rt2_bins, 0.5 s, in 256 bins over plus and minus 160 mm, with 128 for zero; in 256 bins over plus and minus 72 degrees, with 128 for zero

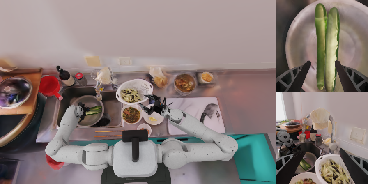R 375 -61 493, 57 81 -14, 82 -57 0, 73. L 441 439 155, 39 0 -92, -91 -15 -39, 52. Camera -96 -3 1537, 45 -2 -89, -4 -100 1

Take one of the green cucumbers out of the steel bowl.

0 128 128 128 128 128 128 25 127 129 127 130 128 127 90
